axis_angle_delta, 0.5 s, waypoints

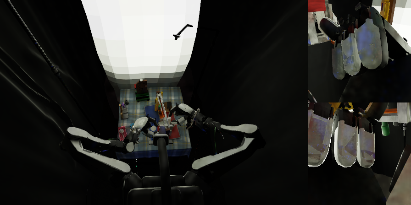R 360 -96 152, -30 94 -15, -95 -30 0, 28, tips 40 101 70, 45 52 82, 26 79 3, 39 82 -12, 57 74 -22. L 294 3 149, -4 -95 -31, 100 -4 0, 32, tips 23 -101 81, 24 -48 85, 19 -76 14, 35 -76 4, 52 -75 -7. Camera -126 46 1162, 52 -3 -85, -4 -100 1

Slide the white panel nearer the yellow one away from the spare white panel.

right position: -0.7 1.8 -0.3; rotation: 0.66 0.75 -0.09 0.7; gripper: 1.5; thumb: 0.0 -0.4 -0.1; index: 0.0 0.5 -0.2
left position: 0.0 0.0 0.0; gripper: 3.0; thumb: 0.0 0.0 0.0; index: 0.0 0.0 0.0
